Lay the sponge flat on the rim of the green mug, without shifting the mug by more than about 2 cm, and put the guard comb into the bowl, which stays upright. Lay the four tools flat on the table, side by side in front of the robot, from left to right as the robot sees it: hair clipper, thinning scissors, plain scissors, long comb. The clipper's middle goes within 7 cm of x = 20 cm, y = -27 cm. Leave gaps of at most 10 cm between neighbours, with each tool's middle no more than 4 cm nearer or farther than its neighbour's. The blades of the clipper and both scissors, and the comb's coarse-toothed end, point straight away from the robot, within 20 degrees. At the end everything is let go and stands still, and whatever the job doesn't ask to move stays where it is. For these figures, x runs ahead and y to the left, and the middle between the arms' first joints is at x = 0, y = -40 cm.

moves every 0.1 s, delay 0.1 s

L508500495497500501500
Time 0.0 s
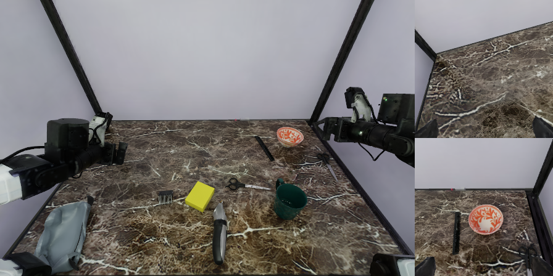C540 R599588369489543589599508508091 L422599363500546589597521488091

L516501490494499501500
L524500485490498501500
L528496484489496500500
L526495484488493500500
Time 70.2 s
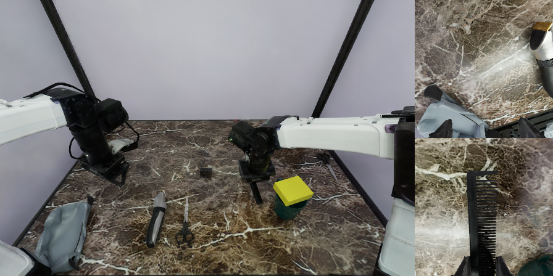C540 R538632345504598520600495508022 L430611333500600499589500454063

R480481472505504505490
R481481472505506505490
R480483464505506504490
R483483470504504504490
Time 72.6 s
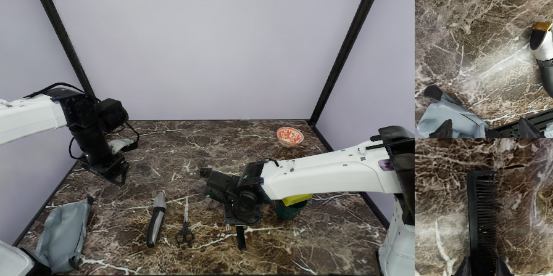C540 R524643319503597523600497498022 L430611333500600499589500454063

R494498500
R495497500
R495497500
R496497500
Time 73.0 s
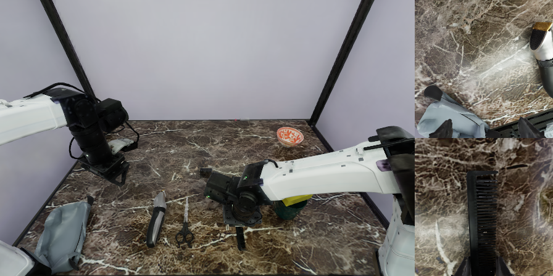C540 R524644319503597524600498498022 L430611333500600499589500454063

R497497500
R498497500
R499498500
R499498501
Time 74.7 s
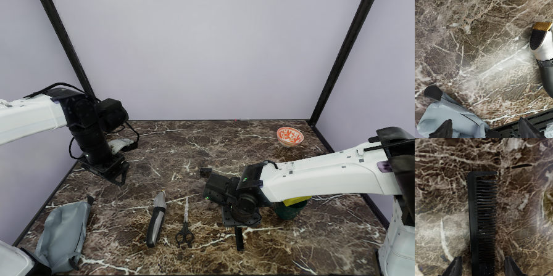C540 R523644319502597525600498499039 L430611333500600499589500454063

hold
R500491500
R500483500
R499468502
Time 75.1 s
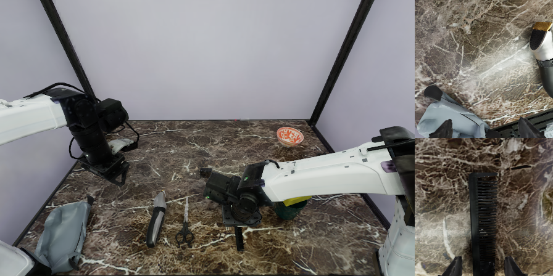C540 R523643319501597525600499499039 L430611333500600499589500454063

R497455504501500500500
R489455516502501501500
R486463526503501500500
R489477528
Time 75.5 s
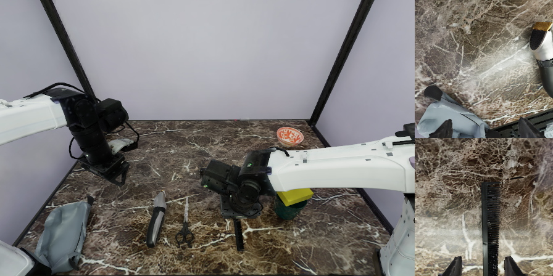C540 R520631321497596527600503499039 L430611333500600499589500454063

R489492534502500496517
R490505538501500494517
R489510537501499493511
R484509540501499495513
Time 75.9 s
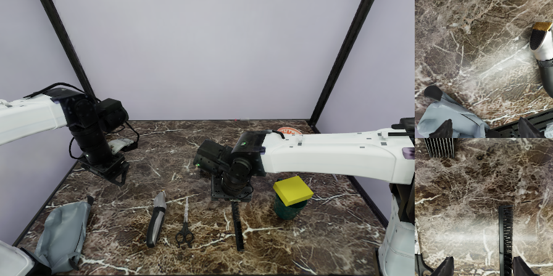C540 R514625330496595530600506497056 L430611333500600499589500454063

R482507542502498496512
R485507536502498497508
R486509538502498496508
R486510538502498496508
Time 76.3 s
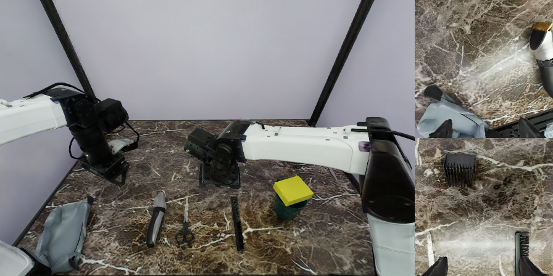C540 R508625341495594533600506496069 L430611333500600499589500454063

R488509531501498496506
R490510531501499496500
R493510528501499495500
R492509526501499496500
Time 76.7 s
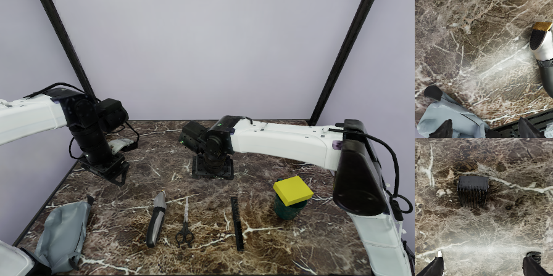C540 R503625349495594535600507496075 L430611333500600499589500454063

R494511525501499496500
R498512521500499495500
R498512520500499496500
R499512519500499496500
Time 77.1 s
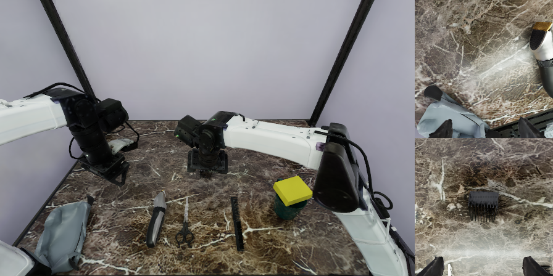C540 R499624355495593537600507496075 L430611333500600499589500454063

R501512514499499496500
R501512514499499496500
R501512514499499496500
R500513514499499496500
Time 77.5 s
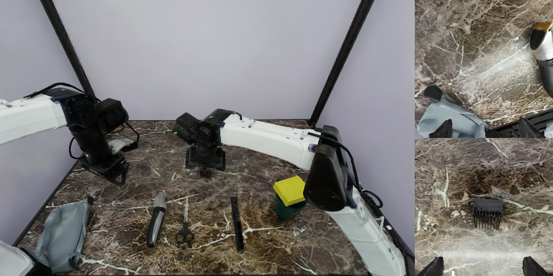C540 R498624358494593537600507496075 L430611333500600499589500454063

R501513515499499496500
R502514513499499495500
R504514510499499495500
R505513508499499496500
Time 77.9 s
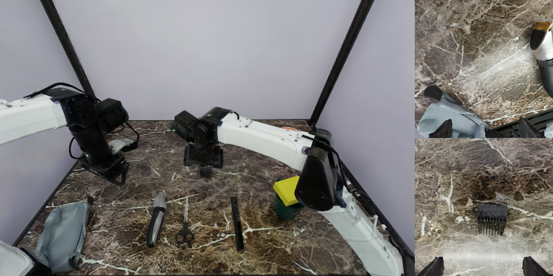C540 R496624360494592538600508497075 L430611333500600499589500454063

R506513507499499496500
R505513507499499496500
R505513507499499496500
R505512506499499496500
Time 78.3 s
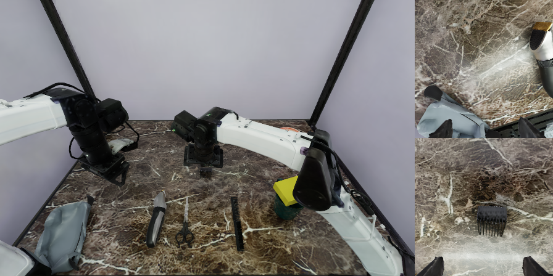C540 R496625361495593538600506497075 L430611333500600499589500454063

R503509505
R501502502
R498497501
R498496500
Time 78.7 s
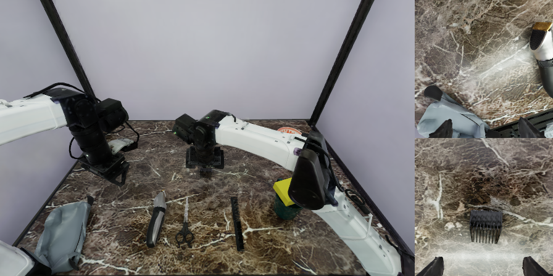C540 R498628362498593536600503498075 L430611333500600499589500454063

R498498499
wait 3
R501508504500503500500
R502516509500505500500
R502524511499506499500
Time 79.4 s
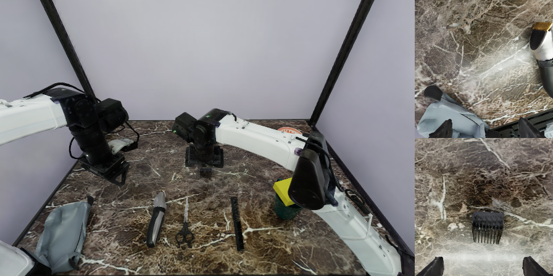C540 R497628363498593537600503498075 L430611333500600499589500454063

R501529512498507499500
R500521511498506500500
R501516508499505500500
R501512504500504501500
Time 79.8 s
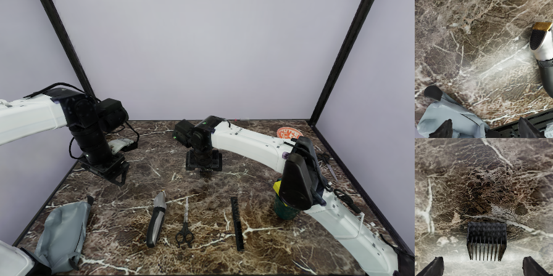C540 R497636366501593535600501495075 L430611333500600499589500454063

R501508502500504501500
R502511501499504501500
R501511501500503501500
R501512501500503501500
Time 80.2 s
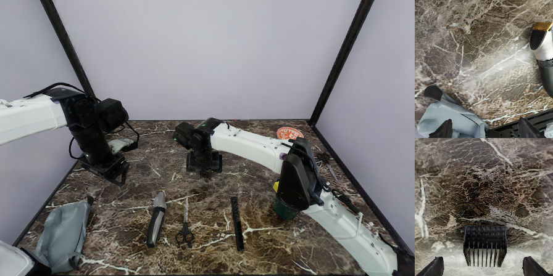C540 R498638366502594535600500494075 L430611333500600499589500454063

R501513501499503500500
R499508502499503501500
R499508503499503501500
R500509502499503500500
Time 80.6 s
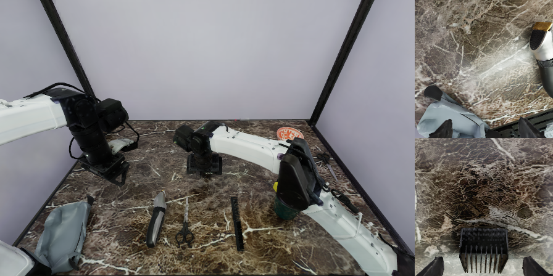C540 R498641366503594534600499494075 L430611333500600499589500454063

R500508501499503500500
R501507501499503500500
R501504501499503500500
R501502501
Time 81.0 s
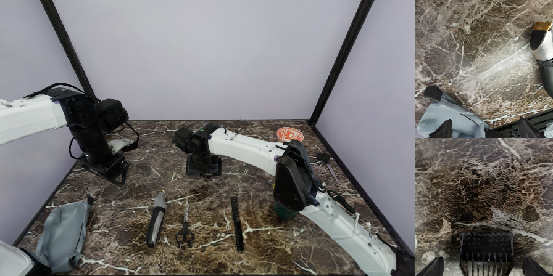C540 R498643366504594534600498494075 L430611333500600499589500454063

R501502501499503501500
R502502500499503501500
R503502500499503500500
R503502500
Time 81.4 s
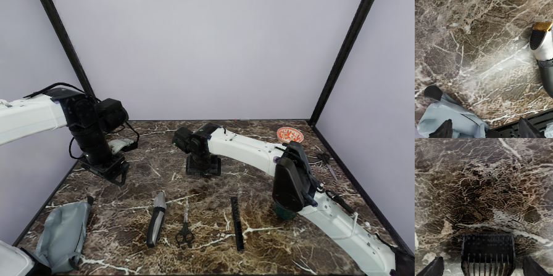C540 R497643366504594534600499493075 L430611333500600499589500454063

R502502500
hold
hold
hold
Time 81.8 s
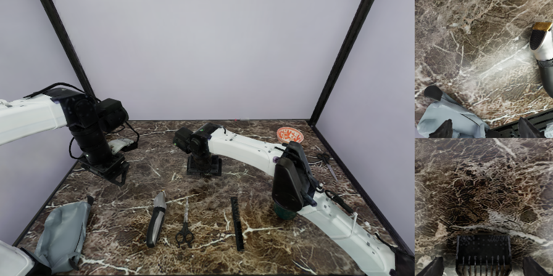C540 R498644366505594533600498491075 L430611333500600499589500454063

R498499500
hold
hold
hold
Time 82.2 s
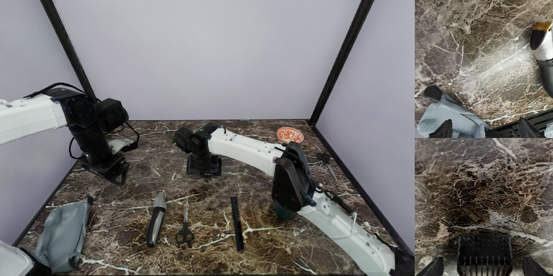C540 R498644366505594533600498491075 L430611333500600499589500454063

hold
hold
hold
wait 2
R500499499500499501461
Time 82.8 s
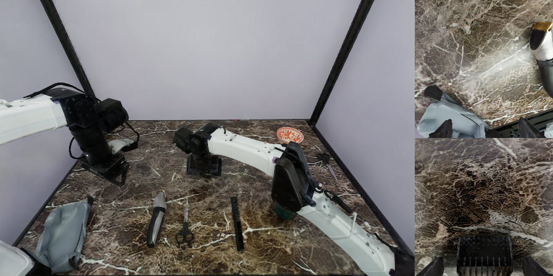C540 R498644366505594533600498491075 L430611333500600499589500454063

R500499499500499501461
R500500499500500500474
R500499499500499500488
R500499499500499500488
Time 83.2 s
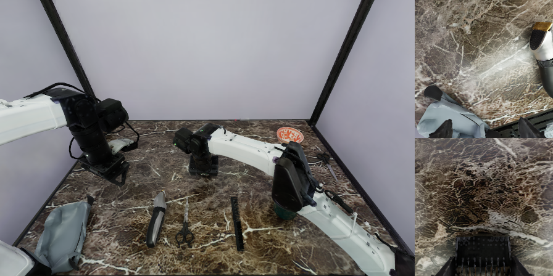C540 R498644366505594533600498491048 L430611333500600499589500454063

R500499499500500500488
R500492499500500501490
R500484499501500502490
R500476500502500502490
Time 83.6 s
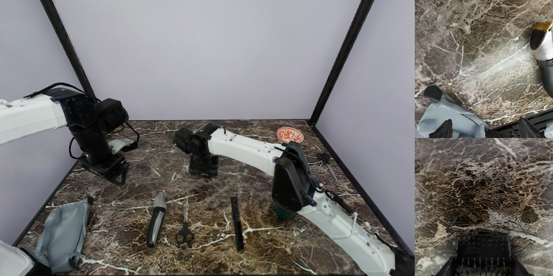C540 R498644366505594533600498491048 L430611333500600499589500454063

R500469500503499503490
R503458502503499504490
R506447505504499505490
R520441511504498505490
